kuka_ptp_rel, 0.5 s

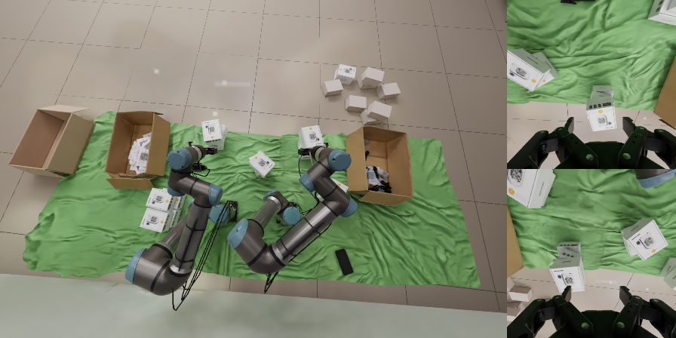R joints 44 -126 112 -95 -70 -45, 374 -289 418, 47 2 -88, -6 100 0, 88. L joints 71 -128 113 -102 -82 -17, 365 286 419, 47 0 -89, 0 100 0, 88. Camera 73 9 1205, 23 1 -97, 2 -100 -1

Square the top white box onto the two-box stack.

R: PTP_REL {A1 -1.03, A2 8.56, A3 -3.31, A4 13.93, A5 3.15, A6 -42.53}
L: PTP_REL {A1 -15.27, A2 -5.14, A3 6.18, A4 0.68, A5 1.41, A6 -3.80}
